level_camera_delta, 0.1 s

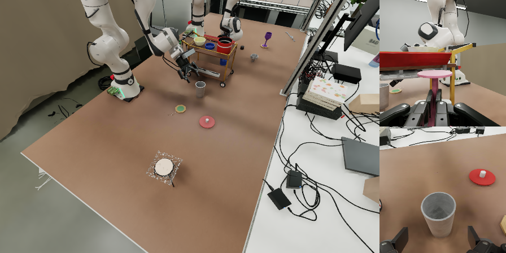R 22 671 895, 56 64 -53, -69 0 -72, 88. L 147 605 1262, -79 -9 -60, -60 -1 80, 9. Camera 780, -1 80 60, 100 1 0

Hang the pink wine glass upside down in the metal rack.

R500500500500500500499 L493501485500500500491
